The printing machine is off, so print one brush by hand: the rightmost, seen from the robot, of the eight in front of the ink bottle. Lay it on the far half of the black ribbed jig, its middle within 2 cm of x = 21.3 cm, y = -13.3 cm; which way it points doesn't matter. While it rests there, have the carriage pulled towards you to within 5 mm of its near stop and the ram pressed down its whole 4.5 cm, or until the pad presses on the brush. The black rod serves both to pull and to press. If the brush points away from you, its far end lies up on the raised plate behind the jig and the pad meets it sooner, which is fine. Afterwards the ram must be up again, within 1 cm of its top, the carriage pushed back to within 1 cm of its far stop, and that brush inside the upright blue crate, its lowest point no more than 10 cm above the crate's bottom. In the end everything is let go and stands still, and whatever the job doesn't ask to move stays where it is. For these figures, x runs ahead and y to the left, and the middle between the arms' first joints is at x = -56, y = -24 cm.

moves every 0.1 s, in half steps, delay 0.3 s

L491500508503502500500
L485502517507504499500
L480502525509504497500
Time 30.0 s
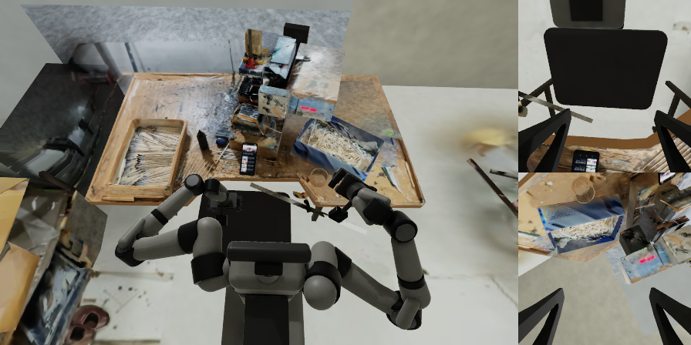C560 R564692354500564576414461533089e597718262 L458769361504600498400504503089e395713305

L478506521507504499500e494466506
L478508521507504499500e493462507
L477500522508506500500
L478498526508506500500
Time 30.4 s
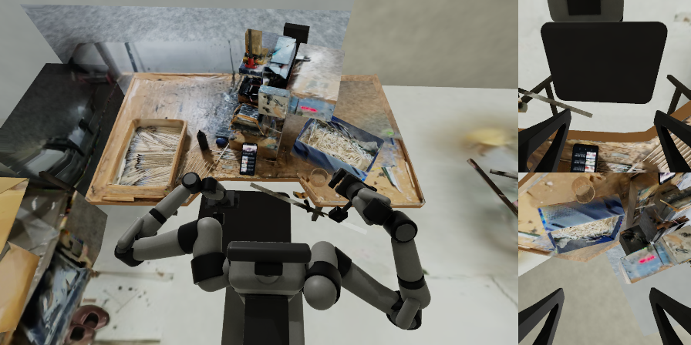C560 R564692354500564576414461533089e597718262 L455769365505600502400505506089e394711305

L481502524507506499500
L481504524509504497500
L484502524509504497500
L483506519507506499500
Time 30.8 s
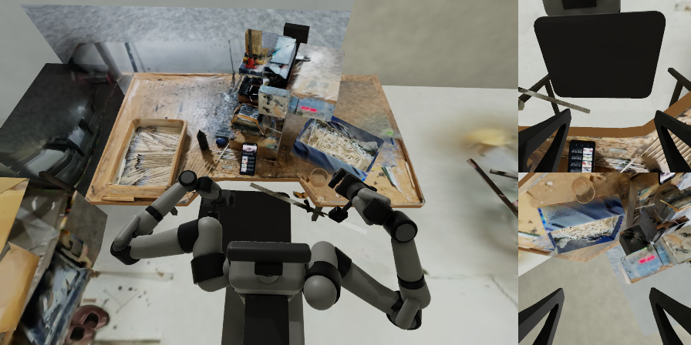C560 R564692354500564576414461533089e597718262 L450770369504600506401504511089e393708305

L483506519507506499500
L483504522509504497500
L483506519507504496500
L483506519507504496500
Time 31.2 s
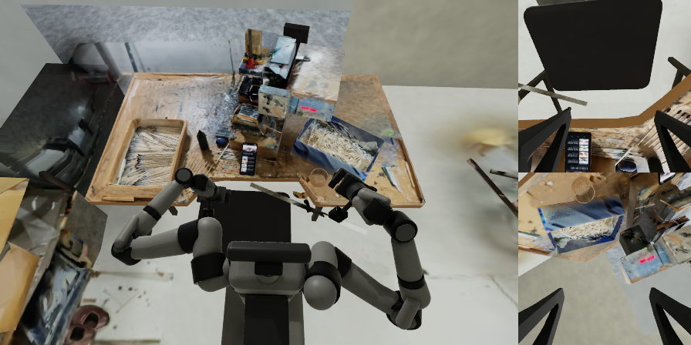C560 R564692354500564576414461533089e597718262 L446769374505599513401503515089e394710305

L484506521506504497500
L484506521506506497500
L484502521509506497500
L484500524509504497500
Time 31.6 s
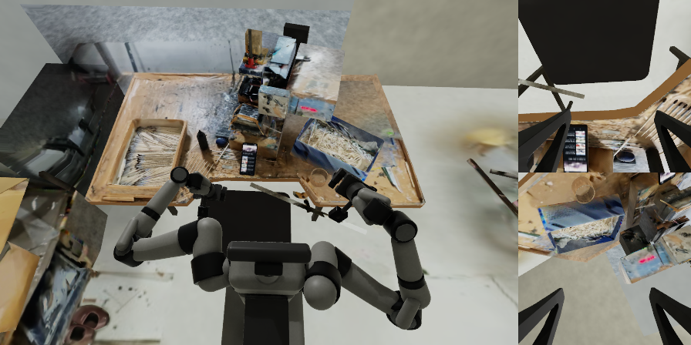C560 R564692354500564576414461533089e597718262 L442770378507598518402504518089e394713304

L485508517506504497500e504512499
L484506521507504496500e503510500
L483502522509506497500
L480504522507506499500
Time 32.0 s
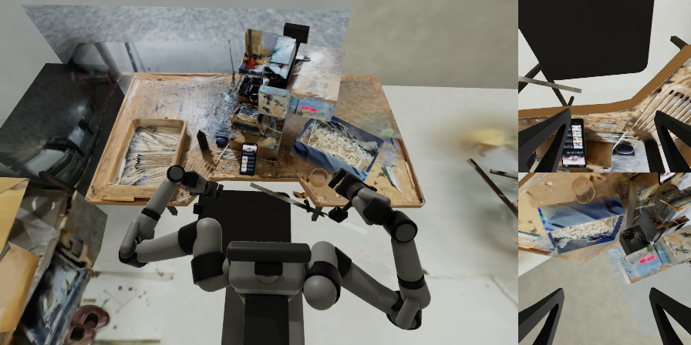C560 R564692354500564576414461533089e597718262 L438771383509597523402504521089e396718304

L487508518506504497500e507516499
L485506519507504496500e504508499
L483502519509504497500
L483502519507504499500
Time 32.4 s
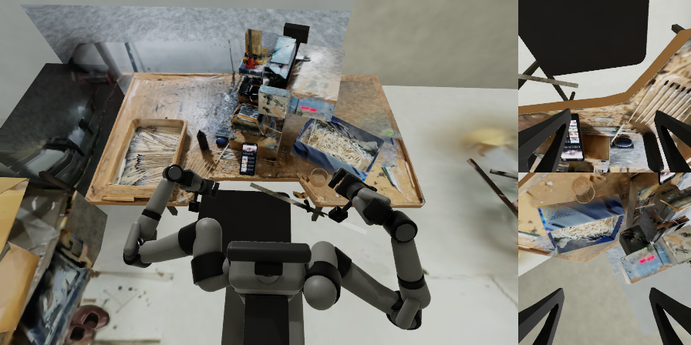C560 R564692354500564576414461533089e597718262 L434771387511596528403503526089e397721305

L487506518506506497500
L487504521507506496500e486470500
L485502522507506496500e473446498
L477504516506506500500
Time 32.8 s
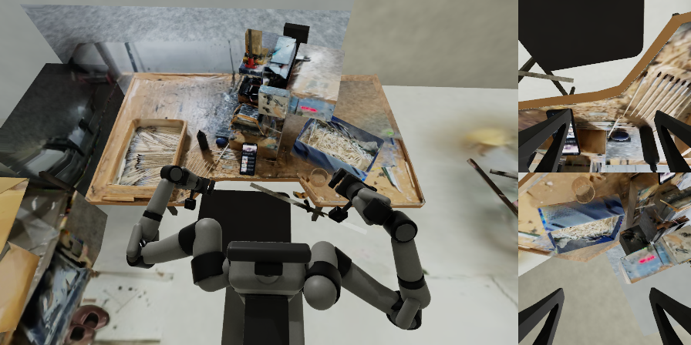C560 R564692354500564576414461533089e597718262 L429771391512594532404502529089e398722304

L474498522508504500500
L490500515506502500500
L491504511503502500500e493476504
L490500515506504500500e493474504
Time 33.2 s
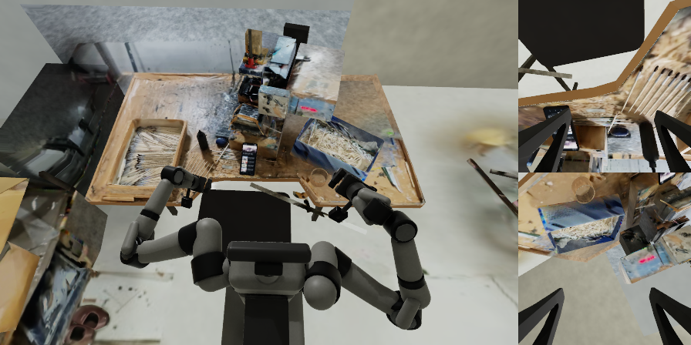C560 R564692354500564576414461533089e597718262 L426772395515592536405503532089e396717304

L481496518507504502500
L487496518507504499500
L493502513504504499500
L491502511504504499500
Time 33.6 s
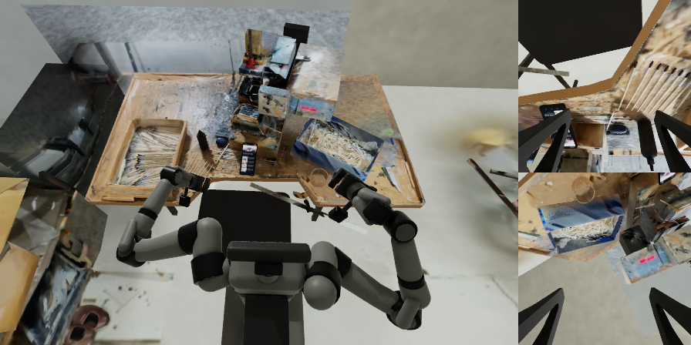C560 R564692354500564576414461533089e597718262 L423772398515591539406501533089e395714305

L493500513
L491500511504502499500
L496500510
L497500508504504499500e496478504
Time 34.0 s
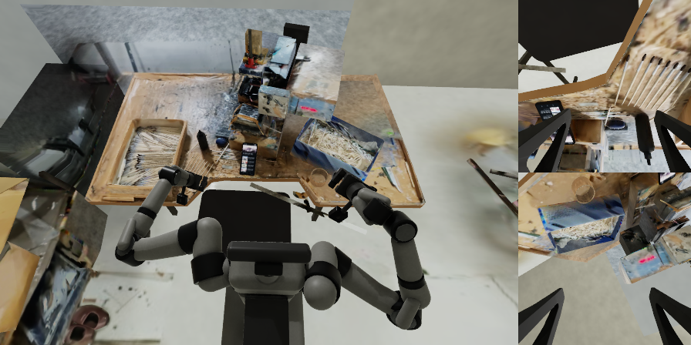C560 R564692354500564576414461533089e597718262 L421773400517590541406501535089e394713305

L497502508e496474507
L493496510
L493492513504502499500
L496498510
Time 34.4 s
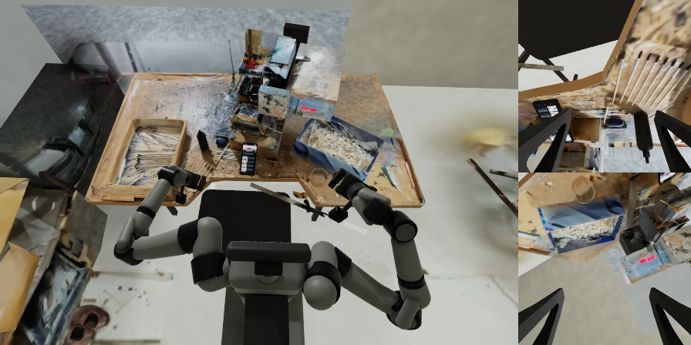C560 R564692354500564576414461533089e597718262 L420774401518589542407501536089e394711306

L497504506503504500500e498482504
L497502508e497478506
L494494511504504499500
L493490515507502499500
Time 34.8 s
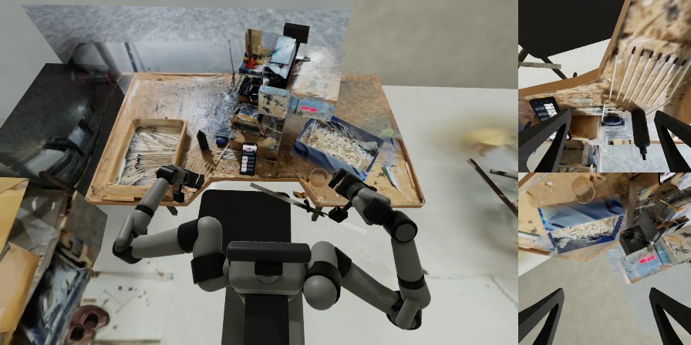C560 R564692354500564576414461533089e597718262 L419774403518588543407501537089e394709306

L496498507
hold
Le500486503
Le500486503
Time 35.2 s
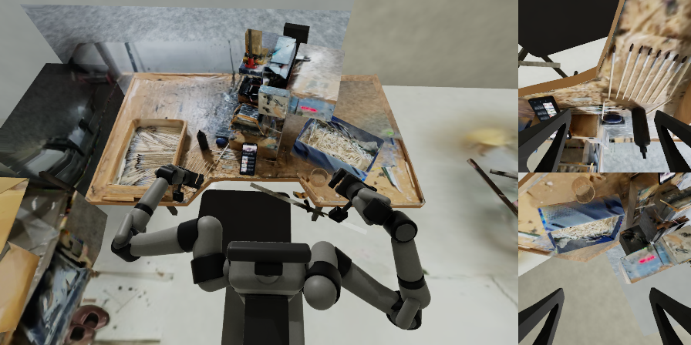C560 R564692354500564576414461533089e597718262 L417773404519587545408501538089e394706307

hold
L501496504
hold
hold
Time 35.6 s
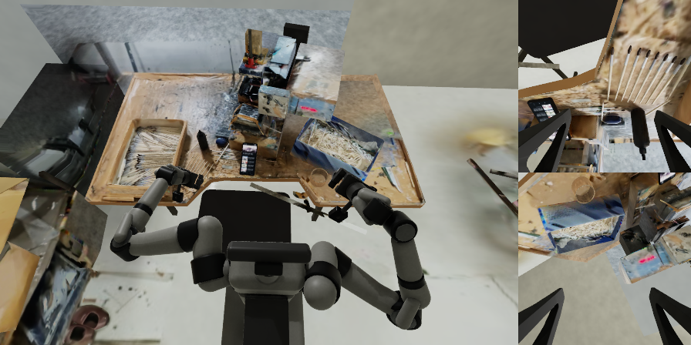C560 R564692354500564576414461533089e597718262 L417774404519587545408500538089e394705307

hold
hold
hold
hold
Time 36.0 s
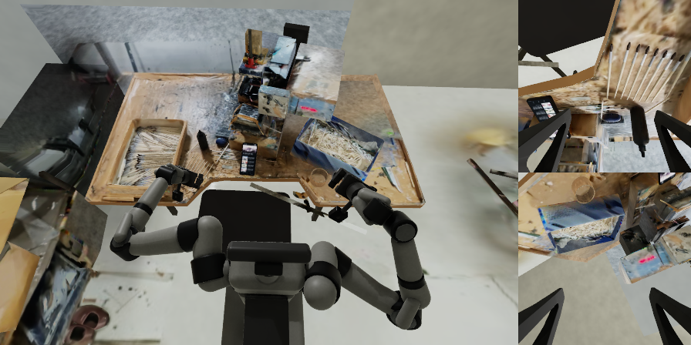C560 R564692354500564576414461533089e597718262 L417773405519587546408500538089e394705307

hold
hold
hold
L501512501500502500483
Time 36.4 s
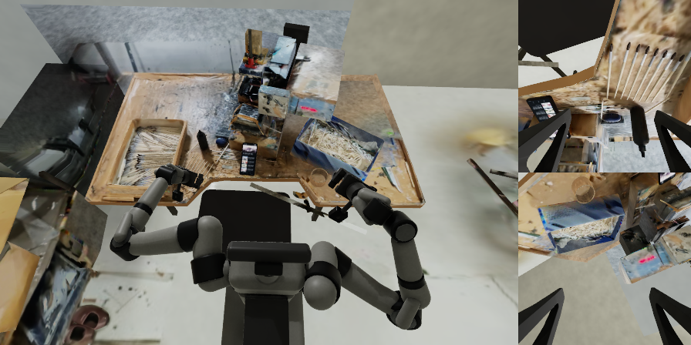C560 R564692354500564576414461533089e597718262 L417773405519587546408500538089e394705307

L503524503500502500483
L504530504501502499492
L508520503e504496507
L503520503500500500483e504492510
L500518508501500501483
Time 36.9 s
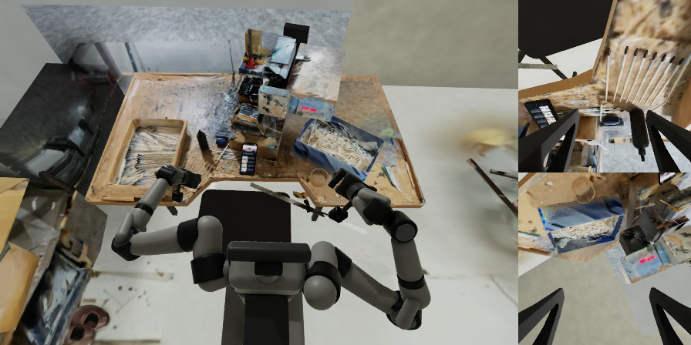C560 R564692354500564576414461533089e597718262 L417776405519587546408500539071e394706308

L497512514506500500491
L504516510
L504522502500500500483e505496511
L504522502500500500483e505490511
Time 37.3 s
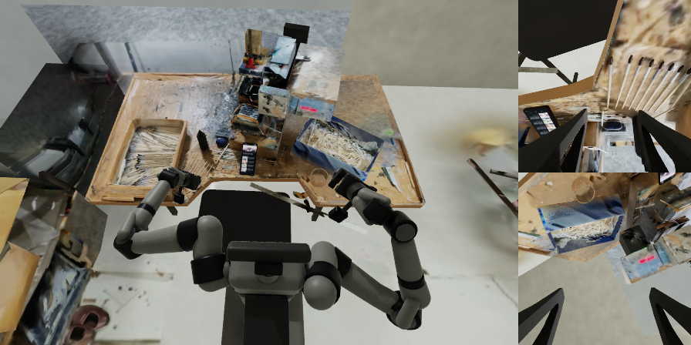C560 R564692354500564576414461533089e597718262 L417780406520586547408500540053e395707310

L501512507503500500491
L497500517
L500508508
L500512506e505492511
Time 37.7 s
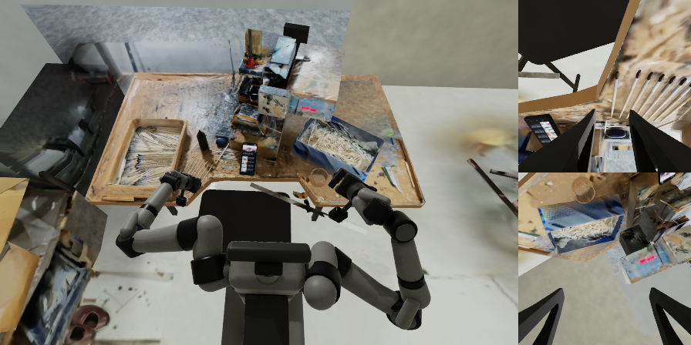C560 R564692354500564576414461533089e597718262 L418786405521586546409501541036e396707311

L498508504e504484513
L500502506500500500483
L501498513503500500483
L503504509503500500491
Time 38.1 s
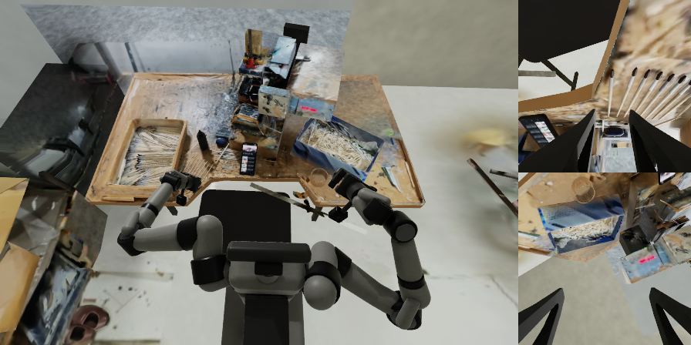C560 R564692354500564576414461533089e597718262 L418789405521587545409501541036e397707312

L501510504
L500512503e505490511
L500510503e507486513
L501504507
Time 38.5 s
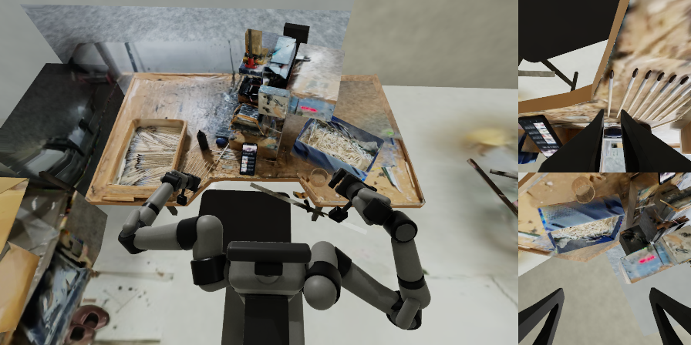C560 R564692354500564576414461533089e597718262 L418788407521586547409500541018e398707313

L502496517
L503504509503502500500
L501506504
L501504501e504488507
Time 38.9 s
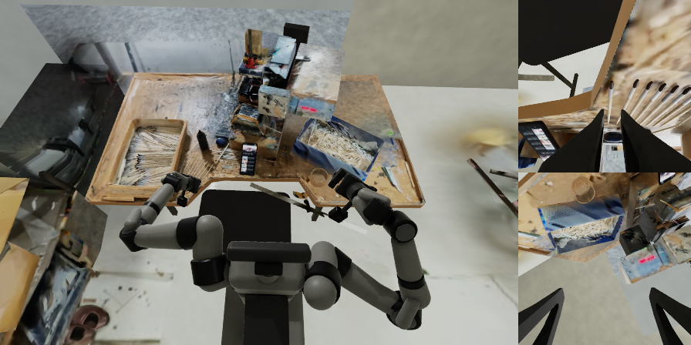C560 R564692354500564576414461533089e597718262 L418791407521586546409500541018e399706315

Le504488507
L501496504
L501492510
L500494508
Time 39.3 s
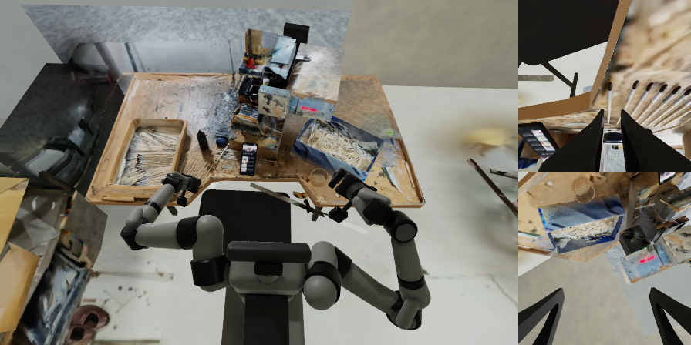C560 R564692354500564576414461533089e597718262 L418793406521586546409500542018e399706316

hold
hold
hold
hold
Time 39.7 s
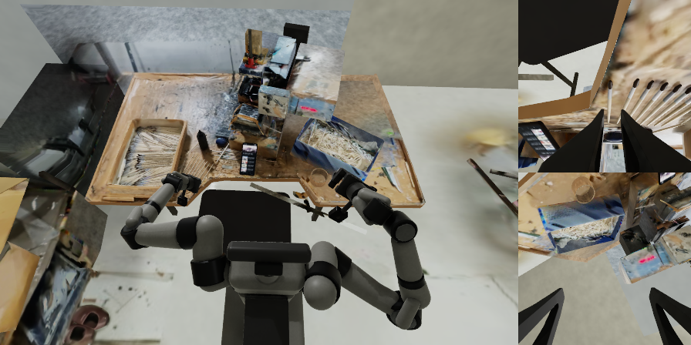C560 R564692354500564576414461533089e597718262 L418792408521585547409500542018e399705316

L501504499
L500508497
L500510497
L499510499
L500510500e505490509
L499512499e507486510
L500508500
L501492513
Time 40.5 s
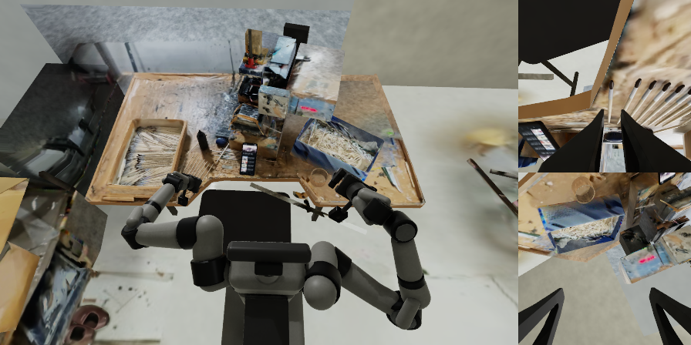C560 R564692354500564576414461533089e597718262 L418794408522585547409500542018e400705317

L500496508
L497502503
Le505488509
L499506501e507488510
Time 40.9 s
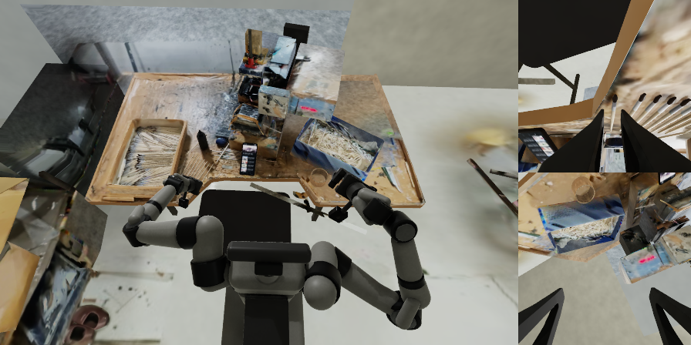C560 R564692354500564576414461533089e597718262 L419795407522586546409500542018e401704318

L498504504
L501504507
L500508503
L499510501
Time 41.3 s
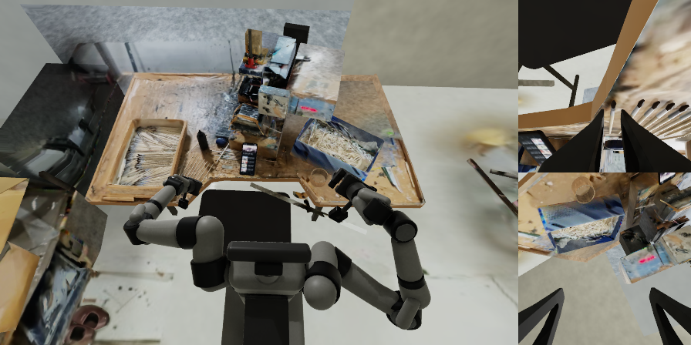C560 R564692354500564576414461533089e597718262 L418796407522586547409500542018e402704319

L500510500e507494510
L500510500e508492512
L500510500
L501510501
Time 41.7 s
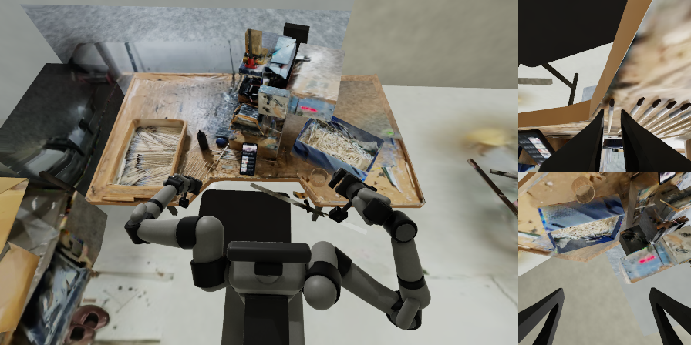C560 R564692354500564576414461533089e597718262 L418797408522585548409500542018e402704320

L502514496
L500500500
hold
hold
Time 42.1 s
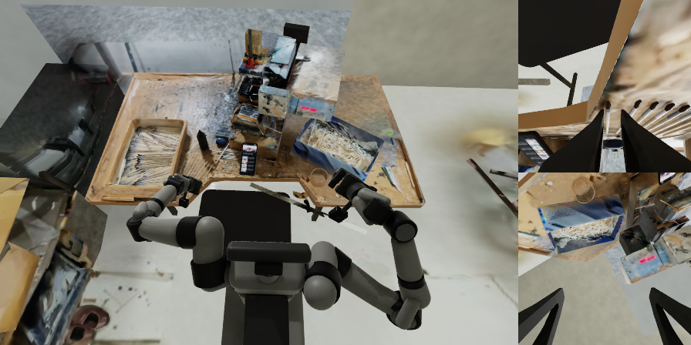C560 R564692354500564576414461533089e597718262 L418797409521585548409499541018e403703321

hold
L499506499
L500508500
L500506500501500501482
L501506499500500500482
L503506497500500500495
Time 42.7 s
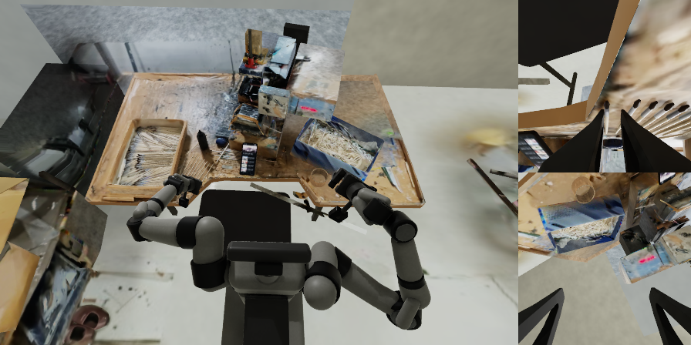C560 R564692354500564576414461533089e597718262 L417797409521585548409499541018e403703321

L504506496
L504506496
L502506496
L502506496
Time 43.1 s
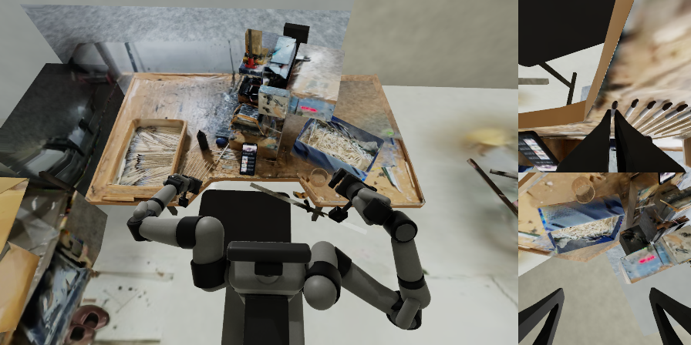C560 R564692354500564576414461533089e597718262 L417797409521585549409499541004e403702321

L502506496
L503506497
L503506497
L504506496
L504506496
L503506497
L502506496
L503504497
L503472497
L504438496
L517412503501496499496
L516392526507492502496
L540390533511490500497
L554394531510488499496
L562400524509488497497
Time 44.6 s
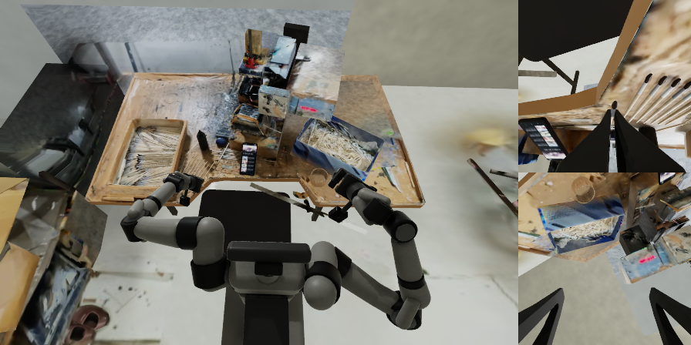C560 R564692354500564576414461533089e597718262 L422785410521584549408500539004e401696319

L557396528510488499497
L557398531510488499496
L560400534511488497497
L564408544511488497497
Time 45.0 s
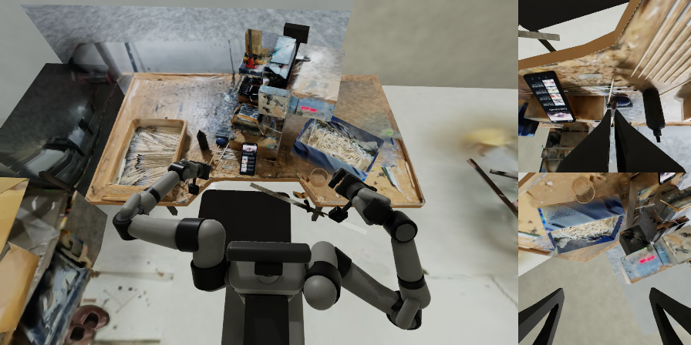C560 R564692354500564576414461533089e597718262 L434766415518580557405500530004e401687318

L571412554513490496497
L557440542507496496497
L533468526
L514482520500498497497
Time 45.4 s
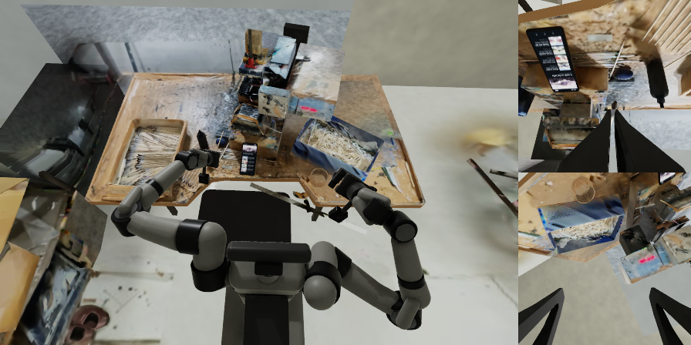C560 R564692354500564576414461533089e597718262 L446749423514576564402500521004e402683320

L512480521
L515478522
L524476522503500497497
L522476523
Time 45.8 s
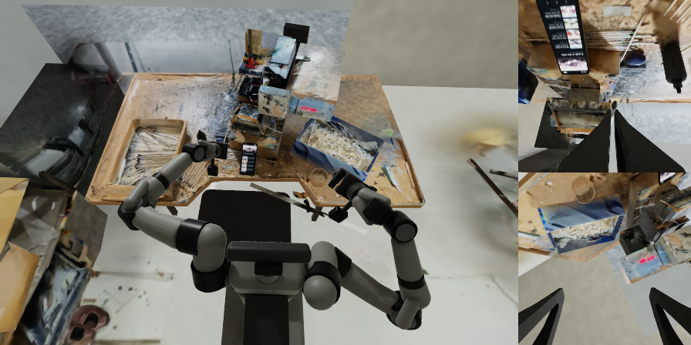C560 R564692354500564576414461533089e597718262 L451746428515575564402502520004e405684325

L511480517501500499497
L514482517500500497497
L515482522
L519480526502500496497e512514519
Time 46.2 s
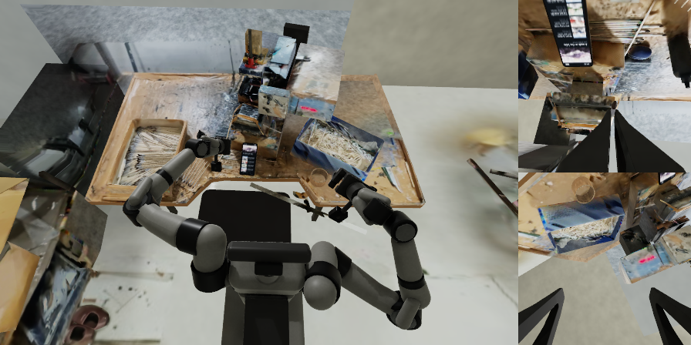C560 R564692354500564576414461533089e597718262 L456743431516575565402503520004e408685328

L522480526e514516517
L518486524503500497497
L515500519
L517498520499502499497
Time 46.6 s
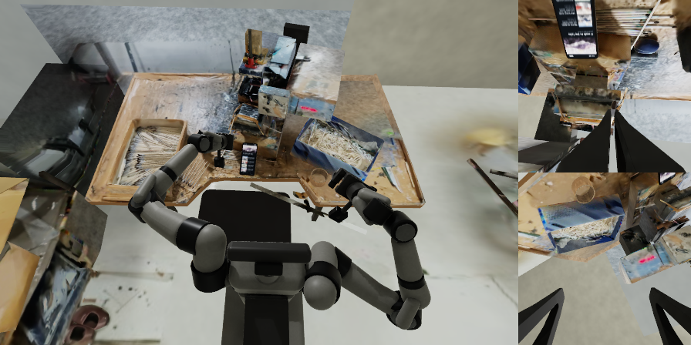C560 R564692354500564576414461533089e597718262 L459739436518573566402506520004e410687331

L516486523500502497497
L519486523502500496497
L521488522
L521486525503502497497
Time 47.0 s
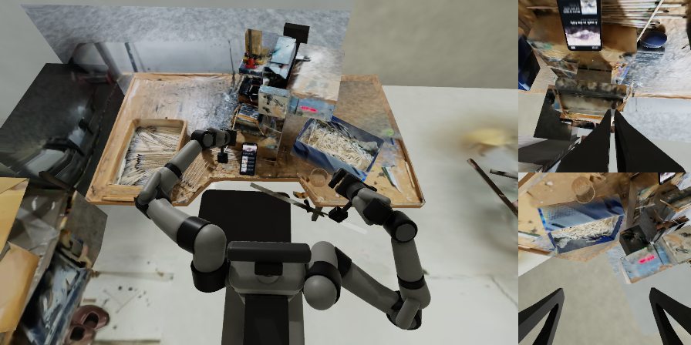C560 R564692354500564576414461533089e597718262 L462740440519574565402507520004e414689335

L518486524
L519482526502502496497
L522482526
L522482526502502496497
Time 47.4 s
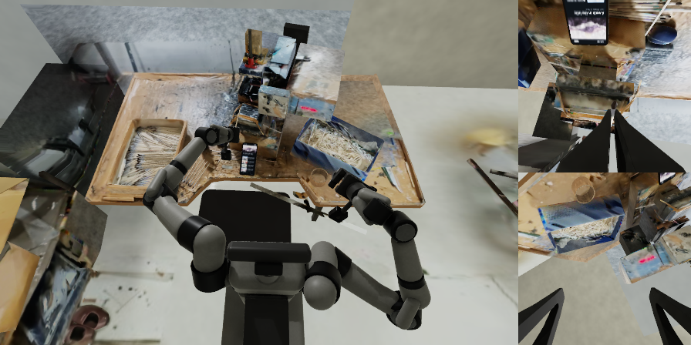C560 R564692354500564576414461533089e597718262 L465741444520573565402509519004e418691338

L522482523
L515484516
L514484514503500497497
L514484517
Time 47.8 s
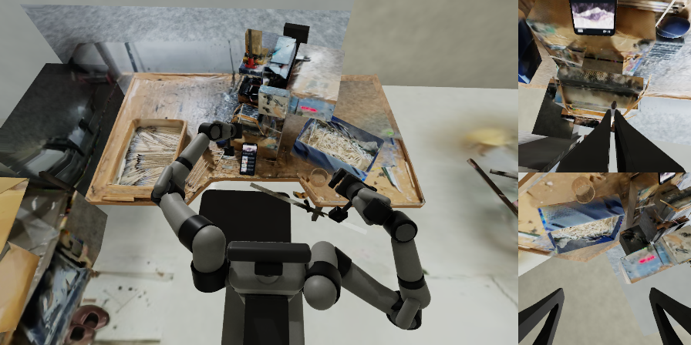C560 R564692354500564576414461533089e597718262 L469740449521573565403511520004e423692342

L512484519
L514484517502502496497
L515482516
L511486514
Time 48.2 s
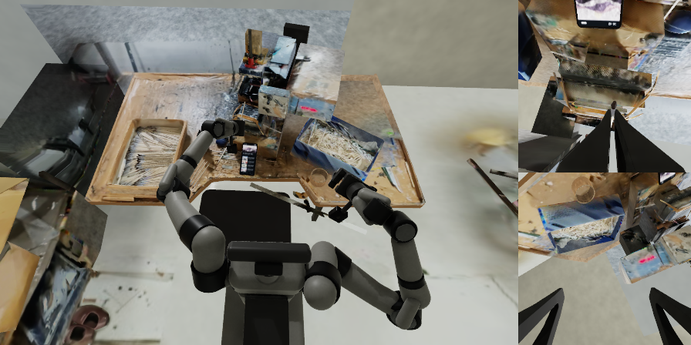C560 R564692354500564576414461533089e597718262 L471739452521572566403512519004e427692344

L511484512
L511484512
L508484512
L508486509
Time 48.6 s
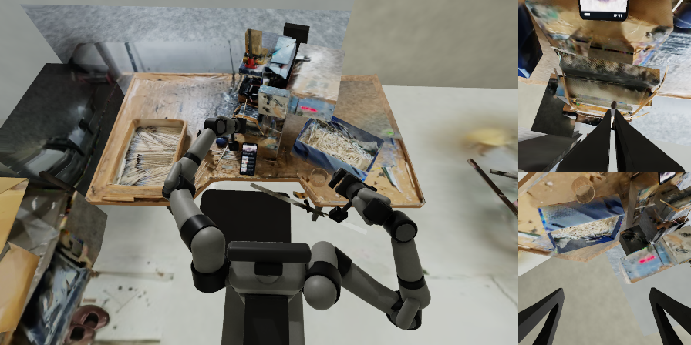C560 R564692354500564576414461533089e597718262 L473739455523572566403513519004e430692346

L508486509503502497497
L507486510
L505486511
L507486510
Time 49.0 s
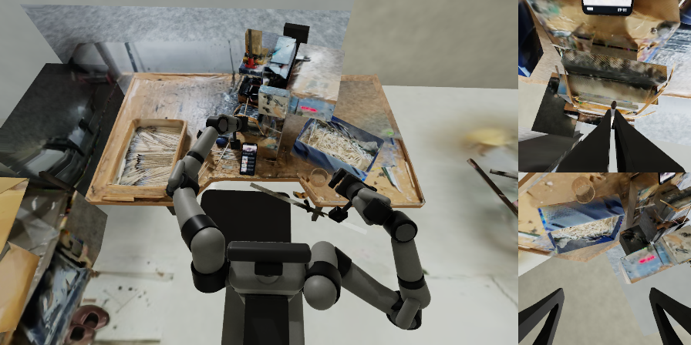C560 R564692354500564576414461533089e597718262 L475738456523572566403514520004e433692347

L510482510502500496497
L508482512
L507486510
L507486510
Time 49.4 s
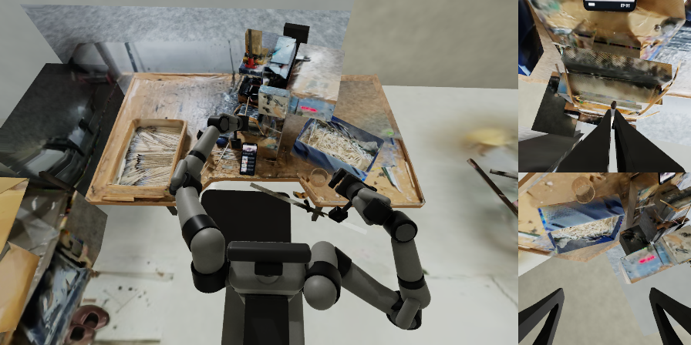C560 R564692354500564576414461533089e597718262 L476738458524571566403515519004e435692348

L507486507
L504486504
L501486501
L499488501
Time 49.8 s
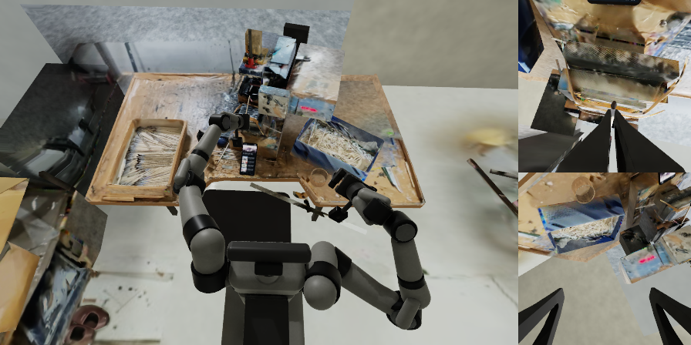C560 R564692354500564576414461533089e597718262 L477738460524571566403515519004e438692349

L499488501
L499488501
L499490501
L500494500
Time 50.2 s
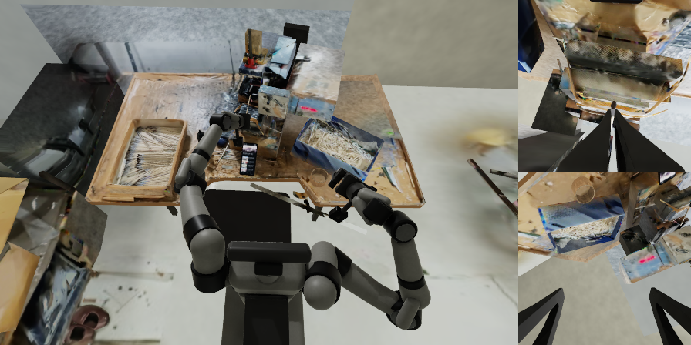C560 R564692354500564576414461533089e597718262 L477738460524571566403515519004e438691350

hold
hold
L501502504
L501504510
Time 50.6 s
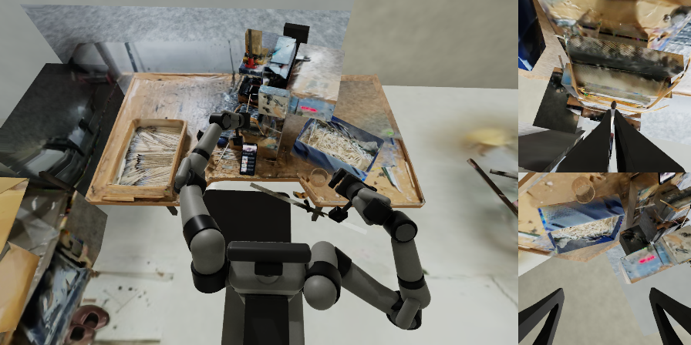C560 R564692354500564576414461533089e597718262 L477736460525571566403515520004e439691350

L503506511
L511504509
L511502509
L507500510
L506500506
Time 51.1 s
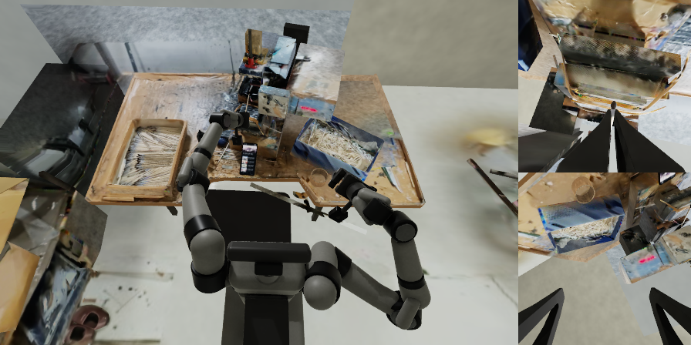C560 R564692354500564576414461533089e597718262 L477738462524571566403515519004e442691351

L507502504
L507502507
L504504510
L507502510
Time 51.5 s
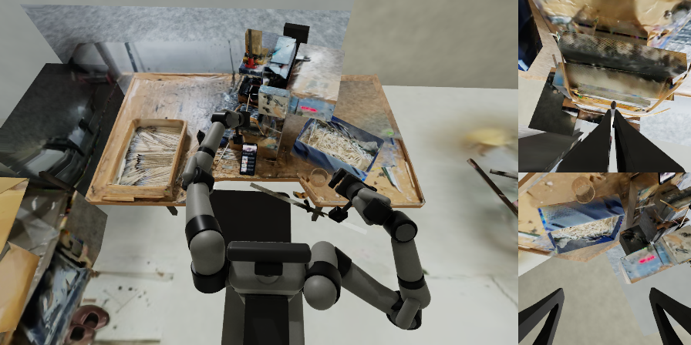C560 R564692354500564576414461533089e597718262 L477738463525571566403515520004e446690352

L510504507
L511502506
L510504504501502499514
L506510503
